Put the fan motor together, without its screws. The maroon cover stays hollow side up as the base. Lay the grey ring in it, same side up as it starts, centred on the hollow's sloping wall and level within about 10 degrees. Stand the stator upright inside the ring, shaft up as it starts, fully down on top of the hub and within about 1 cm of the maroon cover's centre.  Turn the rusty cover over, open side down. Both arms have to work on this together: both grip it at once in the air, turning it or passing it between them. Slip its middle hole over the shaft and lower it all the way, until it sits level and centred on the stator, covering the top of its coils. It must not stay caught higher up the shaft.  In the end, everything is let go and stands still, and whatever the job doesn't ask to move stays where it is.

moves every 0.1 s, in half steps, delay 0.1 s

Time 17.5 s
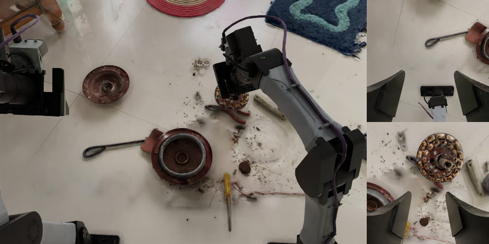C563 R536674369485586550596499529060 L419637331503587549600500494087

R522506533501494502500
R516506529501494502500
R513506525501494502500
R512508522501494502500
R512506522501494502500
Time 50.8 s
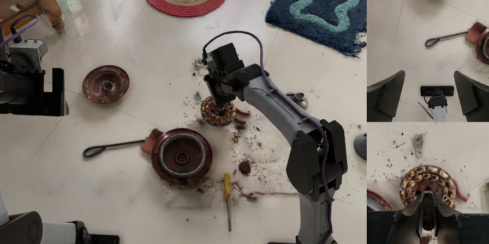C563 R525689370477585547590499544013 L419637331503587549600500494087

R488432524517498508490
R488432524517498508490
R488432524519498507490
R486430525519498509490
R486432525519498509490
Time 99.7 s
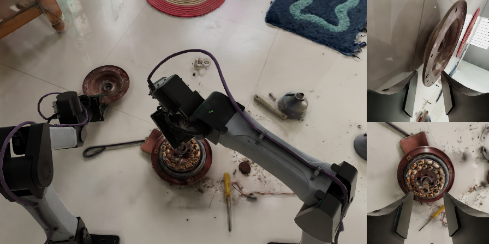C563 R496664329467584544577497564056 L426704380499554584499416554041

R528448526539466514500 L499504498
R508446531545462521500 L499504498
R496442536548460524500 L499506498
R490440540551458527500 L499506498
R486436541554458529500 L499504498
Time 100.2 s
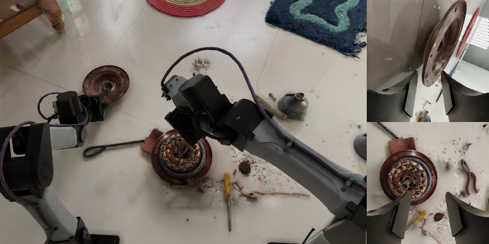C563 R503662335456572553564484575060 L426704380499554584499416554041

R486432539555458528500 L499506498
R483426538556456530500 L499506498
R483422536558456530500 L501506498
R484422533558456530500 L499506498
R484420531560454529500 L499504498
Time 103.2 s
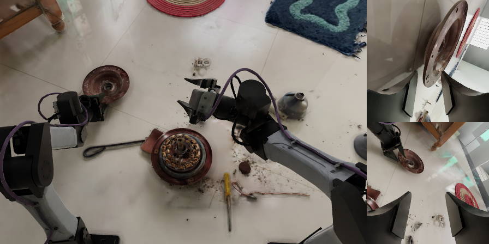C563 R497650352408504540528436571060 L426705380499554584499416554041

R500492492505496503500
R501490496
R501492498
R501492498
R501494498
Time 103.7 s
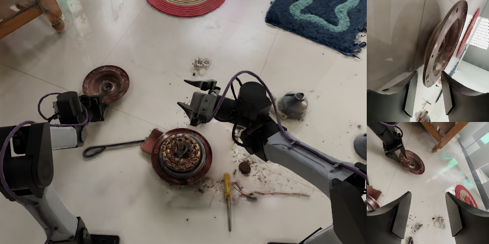C563 R496650351408502538528435571060 L426705380499554584498416554041

R501494498
R501496498
R501496498
R501496498
R501496498
R501496498
R501496498
R501496498
R502494499
R502494499
R502494499
R502494499 L500502494
R502494499 L499502488
R502494499 L499502488
R502494499 L499500490
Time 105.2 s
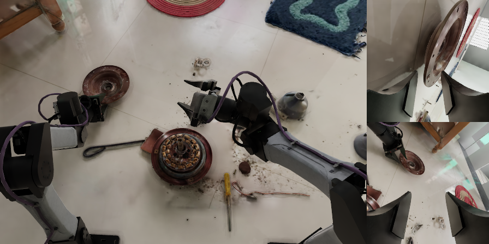C563 R496650351408502538527435571060 L426705379499554584498416554041

R501494498 L499494496500500500460
R499494498 L499492496500500500460
R499494498 L499492498501500502479
R499494498 L499508488494500500488
R499494498 L499508490494500502488
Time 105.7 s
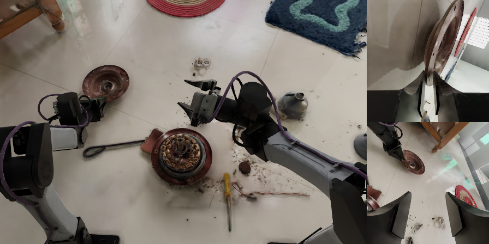C563 R497650351408502538528435571060 L426704380499552585498415552013

R499494498 L499508490494500500488
R499494498 L499474496506500500490
R500494500 L499442502519500501490
R499494498 L499412504532500502490
R499494498 L500390506538502502490
R500494500 L499372502544504502493
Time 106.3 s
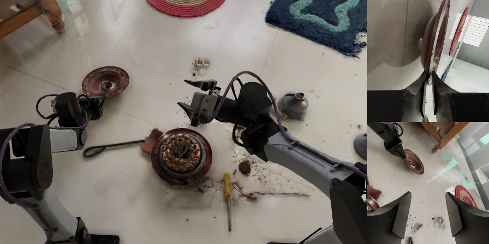C563 R497650351408502538528435571060 L426699381499545589499411545008

R500494500 L501354502550506501494
R499494498 L502350485548514501500
R499494498 L507330479554520502500
R499494498 L504328493555520504500
R500494500 L505344505551516505497
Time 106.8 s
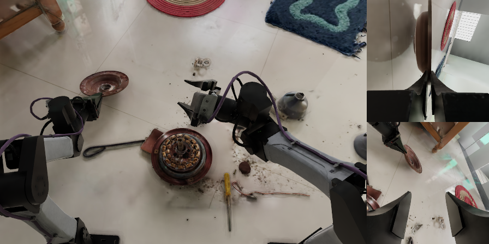C563 R497650351408502538528435571060 L426689377502536593498407536004

R499494498 L513342496553520504497
R499494498 L518334481554526506497
R500496500 L514342482552522507497
R500494500 L509354489548518508497
R500494500 L524358483548524508497
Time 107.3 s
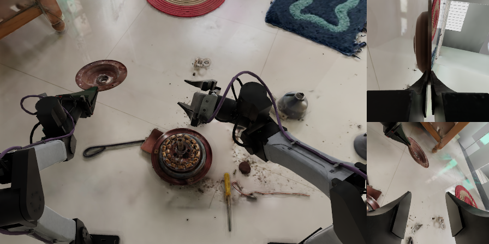C563 R497650351408502538528435571060 L427676375510523597499403523004

R499494498 L535356470547532506497
R500496500 L530362473545528506497
R500494500 L542356466545534506497
R499494498 L555362460545540504497
R499494498 L568366454542546503497
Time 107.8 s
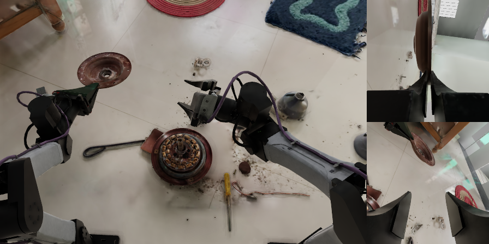C563 R497650351408502538528435571060 L432668371524515596500401516004

R500494500 L577370450540550503497
R500494500 L583372446538550502497
R500494500 L585374446537552500497
R500494500 L588374445537552498497
R499494498 L588376445535554499497
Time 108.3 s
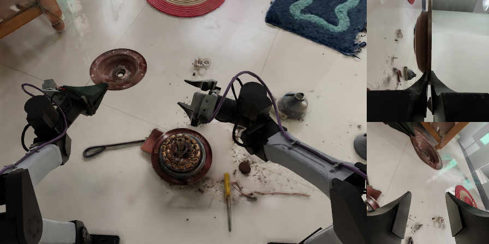C563 R497650351408502538528435571060 L443660365545508589500400509004

R500494500 L585376446534552497497
R500496500 L583374446534552497497
R500494500 L578392466531548498497
R500496500 L567408481527544499497
R499494498 L550424494525536499497
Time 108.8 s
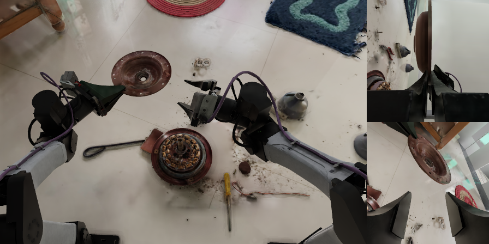C563 R497650351408502538528435571060 L458653358568503573498400505004

R500494500 L531450508516526500497
R500494500 L520466511515518500497
R500496500 L514462513517514502497
R500496500 L513456511519512501497
R500494500 L511452509519512503497
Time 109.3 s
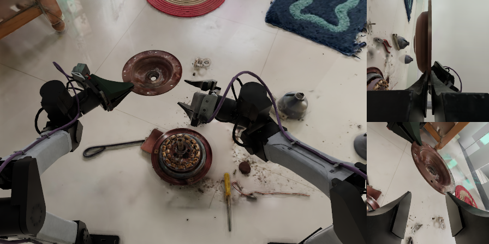C563 R497650351408502538528435571060 L463654361576503565498400507004

R500494500 L511452509519510503497
R499494498 L511454509519510503497
R500494500 L511460511518510503497
R500496500 L510462508518510503497
R500496500 L509458504518510503497
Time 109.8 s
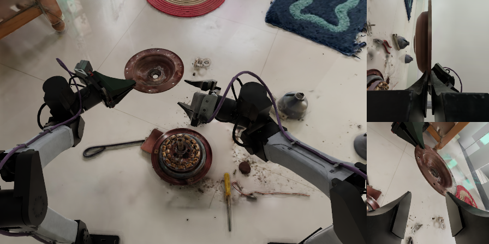C563 R497650351408502538528435571060 L464655364577504564498400508004

R500496500 L508454498519510501497
R500494500 L508452498519508501497
R499496498 L506452498519508501497
R499496498 L506452498519508503497
R500494500 L506452498519508503497
R500496500 L506452498519508501497
R499496498 L506452498519508501497
R500494500 L506452498519508501497
R500494500 L506452498519508503497
R499496498 L506450498519508503497
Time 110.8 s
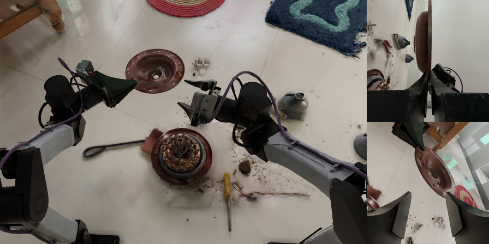C563 R497650351408502538528435571060 L465655364578503563498400507004

R500496500 L504456499517506502497
R500496500 L503464497515506502497
R500496500 L503468495515504502497
R500494500 L503468497515504502497
R500496500 L503468497515504502497
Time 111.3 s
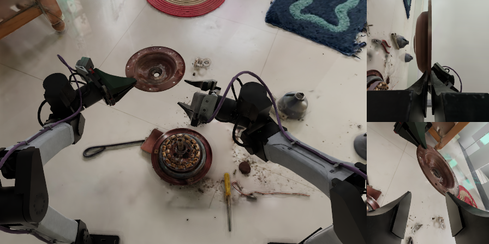C563 R497650351408502538528435571060 L465653364578502562499400506004

R500496500 L503468497515504502497
R500496500 L503468497515504502497
R500496500 L503468497515504502497
R500494500 L503468497513504503497
R500496500 L501472498513502501497
R499496498 L501478498509502502497
R500496500 L501484496506500500497
R500496500 L499486496
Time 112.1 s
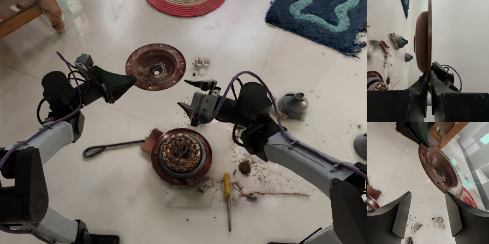C563 R497650351408502538528435571060 L465651364579501561499400502004

R500496500 L499486498
R500496500 L499486498
R499496498 L499486498
R500496500 L499486498
R500496500 L499486498
L499486498
L499486498
R500496500 L499488498
L499488498
L499488498
L499488498
L499488498
L499488498
L499488498
L499488498
L499490498
L499492498
L499494498
hold
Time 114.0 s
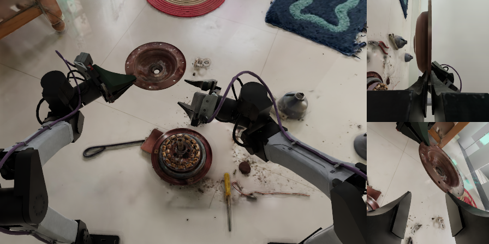C563 R497650351408502538528435570060 L465650364579500561499400500004

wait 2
R496498499524500489500
R494496500549500480500
R492496500567500473500
R489498497579502470500
R486504495584502466500
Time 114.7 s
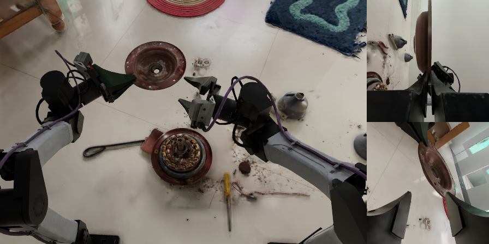C563 R496647351407500537520416551060 L465649364579499561499400500004

R489512499586504464500
R489514505578506468500
R486520508571506470500
R471530514547506477500
R458544522526506482500
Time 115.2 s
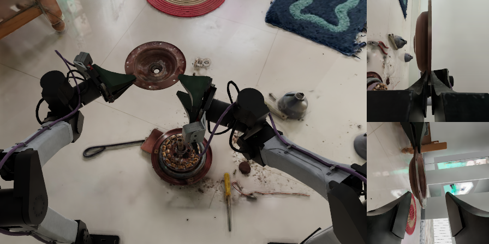C563 R493642350407497536506400505060 L465649364579499561499400500004

R450548530511506487500
R447534533504506493500
R455524533501506496500
R458530530498506494500
R471540524494506493500
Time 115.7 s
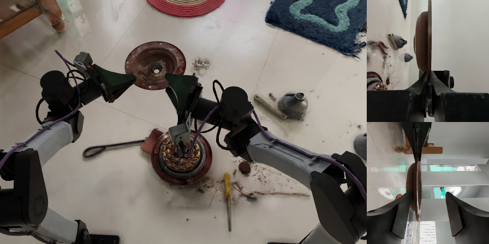C563 R485642353407496535503400497060 L465649364579499561499400500004

R481548520492506492500
R488550516492506492476
R490550515492506492476
R490546515492506494485
R491536513495506495500 L501508502
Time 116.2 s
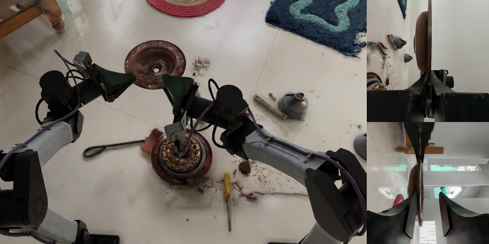C563 R484644354407498536502400498037 L465649363579499561499400499004

R491536513495504495500 L501508502
R491536513495504495500 L501508502
R491536511495504495500 L501508502
R491536511495504495500 L501508502
R491536511495504495464 L501508502
R491536511495504495464 L501508502
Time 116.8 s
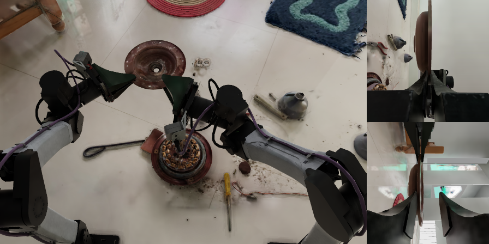C563 R484645354407499537501400499028 L465648363579498561499400499004

R491524511499504498482 L501510502
R491512507 L500514500
R493512506 L502514499
R493510506 L501512498
R493510506 L501512498
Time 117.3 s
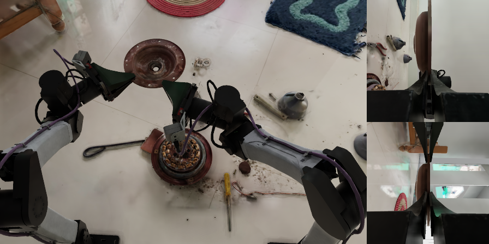C563 R484647354407500537499400499004 L465648364579498562499400499004

R493510506 L501512498
R493510506 L501514498
R493510506 L501512498
R493510506 L501512498
R495508505 L503512497
R497508503 L505512496
R499506502 L505510496
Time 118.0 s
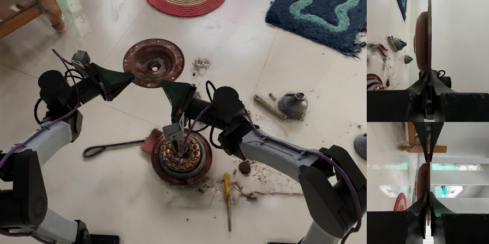C563 R483647355407499537500400498004 L464648364578498562500400498004

R499506502 L505510496
R499506502 L507512496
R499506502 L507512496
R499506502 L505512496
R499506502 L505512496
R499506502 L507510496
R499506502 L507510496
R499506502 L507510496
R499504502 L507510496
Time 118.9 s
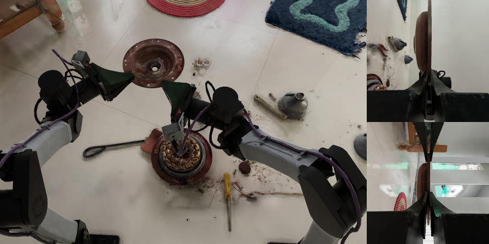C563 R483648355408499538500400499004 L464648364578498562500400498004

R500504500 L507510496
R500504500 L507508496
R500504500 L507508496
L507508496
R500504500 L507508496
L507508496
L507508496
L507508496
L507508496
R501480498505500503497 L507518496494504500497
R503456495512500507497 L507526496489504499497
R504432493520500511497 L507536496485504500497
R508410490527500515497 L507544496484504500497
R508410490527500513497 L507544496484504500540
R508410490527500513497 L507542496484504500540
R508410490527498513497 L502542499484502500538
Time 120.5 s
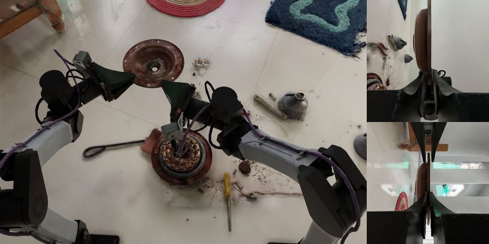C563 R483648355408500539500400500004 L467649362581499559500400499042

R509410489527498515497 L482542509484494500511
R509412489529498515497 L477542515484492500506
R509412489529498515497 L477542515484490500500
R509412489529498515497 L477540515484490500500
R509412489529498515497 L477540515484490500500
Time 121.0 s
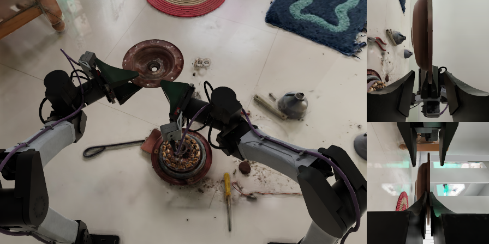C563 R483648355408500540500400501004 L468649362582499557499400499052

R509412489529498515497 L459538503485490500500
R509410489529496515497 L443536491485490500500
R509412489529496515497 L432534479485490500500
R509412487529496515497 L426522473489490499500
R511406489521496517497 L439504473492496500500
R513402488512494522497 L450496478492502502500
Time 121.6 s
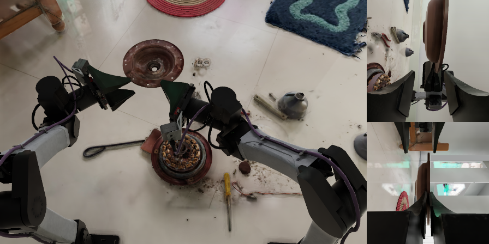C563 R483648356408500540500400501004 L461652358582501557499400503052

R522400488488492530497 L458496484488506503500
R528396488467488538497 L460496490485506504500
R539394485439484548497 L461490492485506506500
R547386483420482557497 L462490490485506506500
R556378478407480563497 L466496482483508507500
